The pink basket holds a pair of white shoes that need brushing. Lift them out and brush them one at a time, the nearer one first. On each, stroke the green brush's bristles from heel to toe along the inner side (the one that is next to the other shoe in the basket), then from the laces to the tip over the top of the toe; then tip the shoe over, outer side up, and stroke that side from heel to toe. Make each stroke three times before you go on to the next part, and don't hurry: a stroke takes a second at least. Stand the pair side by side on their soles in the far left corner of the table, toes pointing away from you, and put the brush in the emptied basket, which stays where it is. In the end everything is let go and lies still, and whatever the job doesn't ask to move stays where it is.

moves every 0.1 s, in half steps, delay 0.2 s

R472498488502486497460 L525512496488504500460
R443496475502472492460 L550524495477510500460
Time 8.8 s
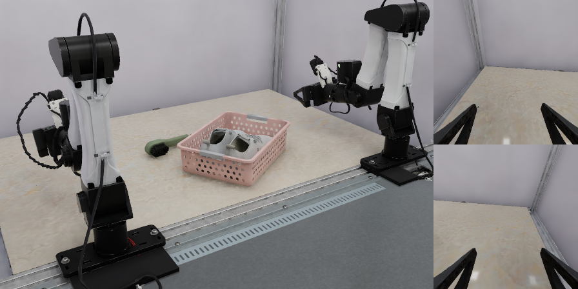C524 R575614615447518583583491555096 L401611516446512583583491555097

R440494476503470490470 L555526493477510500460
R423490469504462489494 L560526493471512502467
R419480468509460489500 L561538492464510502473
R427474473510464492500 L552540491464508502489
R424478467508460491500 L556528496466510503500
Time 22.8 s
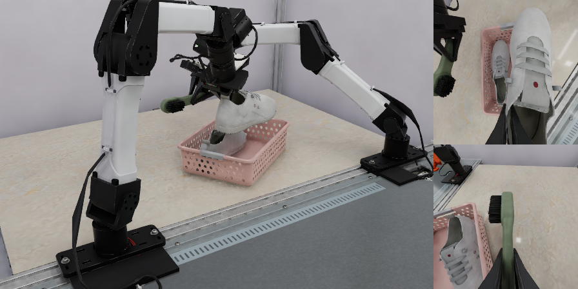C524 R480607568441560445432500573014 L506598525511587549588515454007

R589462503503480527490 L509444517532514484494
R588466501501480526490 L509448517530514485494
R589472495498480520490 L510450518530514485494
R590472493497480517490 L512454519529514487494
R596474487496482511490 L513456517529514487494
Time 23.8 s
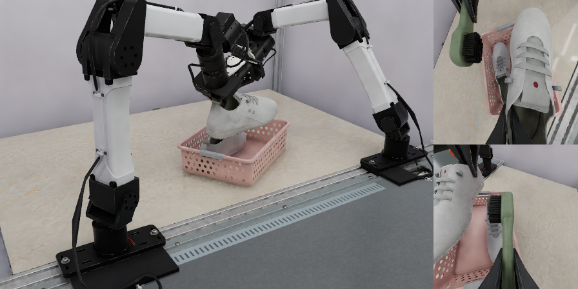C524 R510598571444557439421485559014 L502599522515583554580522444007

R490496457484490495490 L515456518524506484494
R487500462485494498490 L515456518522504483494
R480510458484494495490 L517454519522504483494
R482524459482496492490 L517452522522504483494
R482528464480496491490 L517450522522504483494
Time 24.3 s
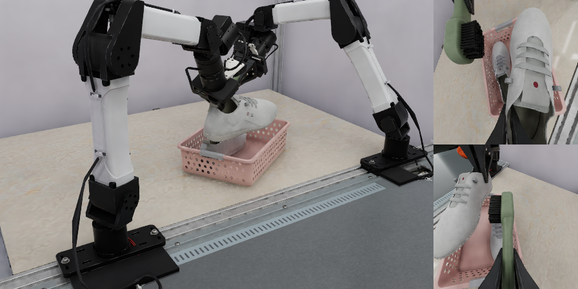C524 R511595568447557437418483554014 L502600522516582555578523442007

R482530468482496492490 L516452521521502484494
R482528475483498493490 L517452519521502484494
R484522479484498495490 L517454519519502483494
R486516480486498496490 L517464519517502487494
R484514479485498498490 L515478518512502491494
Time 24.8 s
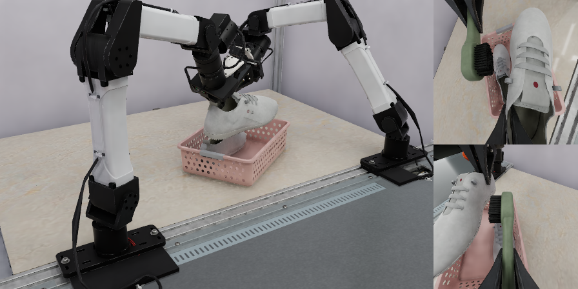C524 R508598562451557434415488552014 L502598522518580557578523442007

R484516479486498496490 L511490513508500495494
R486518480486498496490 L507498509
R489516487486500496490 L504502505
R492516490485500498490 L502506501
R494514494487500499490 L500506500
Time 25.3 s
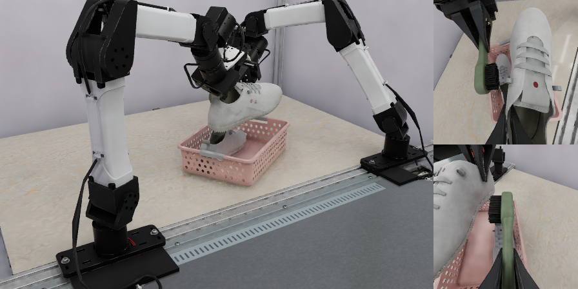C524 R507598559453557432414489550014 L504594525523575562579523443007

R494514494487500499490 L500508500
R494514494487500499490 L500506500
R494514494487500499490 L500506500
R496512495488500497490 L500506500
R498508496492500498490 L500506500
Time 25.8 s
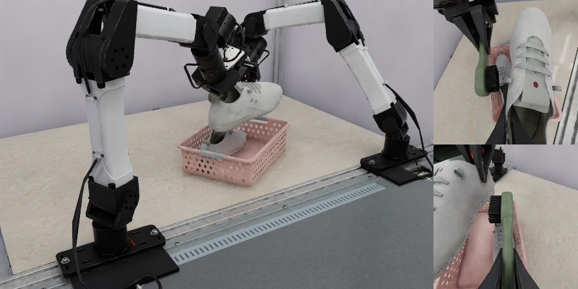C524 R506599559453556432414490550014 L504594525523575562579523443007

L500506500
R501494498 L500506500
R503494499
R503496499
R503496499
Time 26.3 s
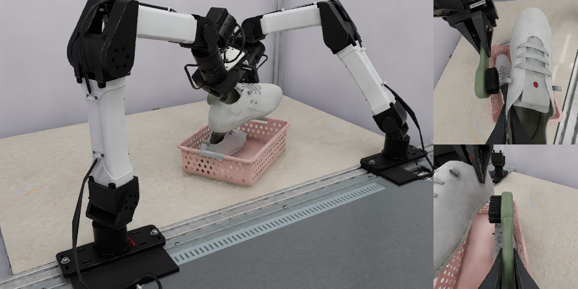C524 R505600558453553429414492551014 L504594525523575562579523443007

R503498499
R503498499
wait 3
R479504481494496499490
R457510463487494499490
R453514458485492498490
R447526443482490494490
R447530441483490493490
R455520450485492494490
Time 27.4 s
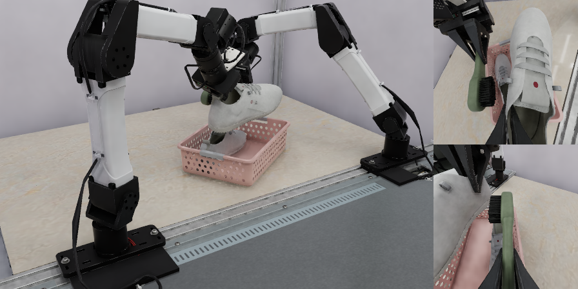C524 R500600554455550426413493548014 L504594525523575562579523443007

R460514437489492496490
R467508427491490499490
R475506441495492501490
R506504450497494505490
R540502463500496507490
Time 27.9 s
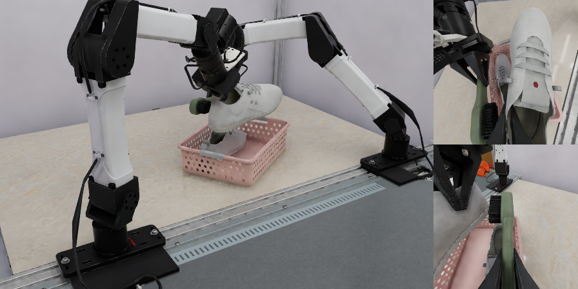C524 R492603542462547421410498543014 L504594525523575562579523443007

R543502479500498507490
R546478513507504516490 L497498501
R551472539511508516490 L483498509503496506494
R567480556512510512490 L482498508503496506494
R581482559512508507490 L477502503501496510494
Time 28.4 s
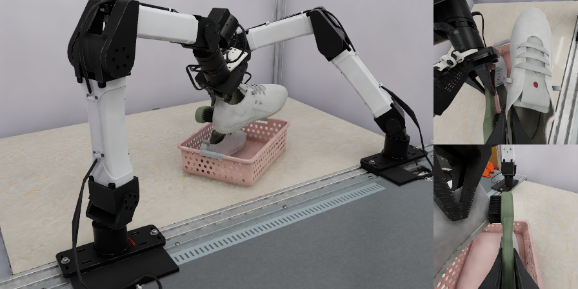C524 R497605537463546419409498541014 L507594524527575560579519441007

R591486551512502503490 L476506502498496511494
R598492539513498498490 L478504501498496508494
R601496537511490493490 L486500504
R603498538509484489490 L496494507
R603498538506480485490 L499490509505498496494
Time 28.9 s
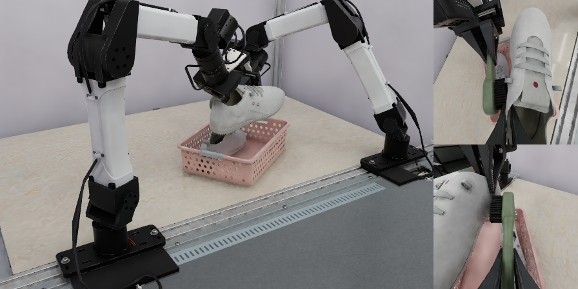C524 R508602550453548425413491549015 L505595523524577560578522441007

R597494544509482489490 L499490509505496496494
R591498547510486492490 L498492508504496498494
R589504550510490492490 L498492508504496498494
R590506553512500495490 L499492506502494497494
R594506553514508499490 L497494505502494497494
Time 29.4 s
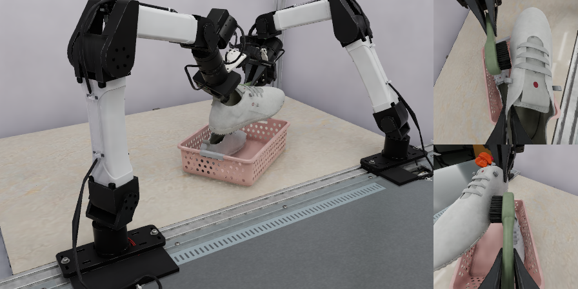C524 R520597562453551428413486547015 L505595524524576560577522440007

R588508540516510500490 L498494503502494497494
R593500536514512496490 L502492504501494494494
R591496535511514493490 L501492505501494494494
R590502537504516489490 L504492505501496494494
R546506536498510487490 L507492504503498495494
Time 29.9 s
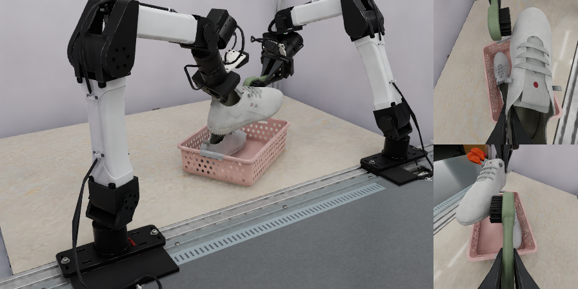C524 R532595574443551436419480556015 L504595524523577560577523441007

R500506532497504489490 L513492501503502495494
R463504527496498491490 L523492497501508494494
R437514512495496492490 L527494493500512493494
R428522492491496492490 L527494493500512493494
R425522481491496492490 L523494493500512496494
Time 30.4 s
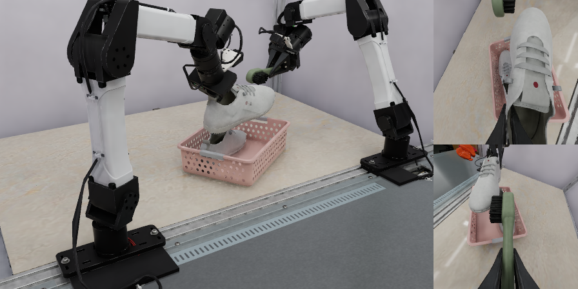C524 R535592584438552442424478561014 L501595526518576562581525447007

R423522469490494494490 L519496495500510496494
R425524458489494496490 L512496495499508497494
R432528450489494496490 L508498498
R438530440488494493490 L504498498
R443530436488492493490
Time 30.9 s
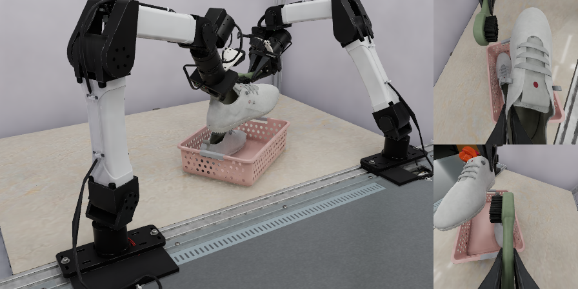C524 R521595578444552436420484558014 L503595525522576562580522444007

R447534436488492493490
R443532436488492493490
R437528437487492495490
R432522441489492496490
R428518441490492497490
